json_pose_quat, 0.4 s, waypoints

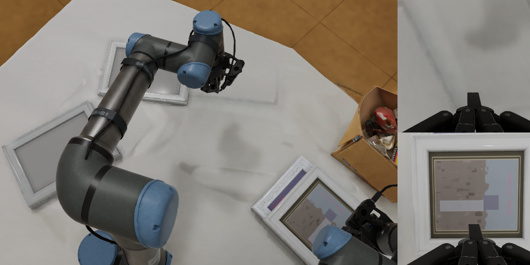R 253 -419 223, 8 15 -99, 87 -49 -1, 0. L 595 61 192, -8 -15 -98, -96 29 4, 1. Camera 125 -14 1148, 30 9 -95, 28 -96 0
{"right": {"position": [0.253, -0.419, 0.223], "rotation": [0.046, -0.861, -0.501, -0.073], "gripper": 0.000}, "left": {"position": [0.595, 0.061, 0.192], "rotation": [0.080, 0.595, -0.799, 0.037], "gripper": 0.001}}

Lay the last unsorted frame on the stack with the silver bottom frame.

{"right": {"rotation": [0.046, -0.861, -0.501, -0.074]}, "left": {"position": [0.683, 0.303, 0.145], "rotation": [0.094, 0.680, -0.726, 0.037], "gripper": 0.000}}
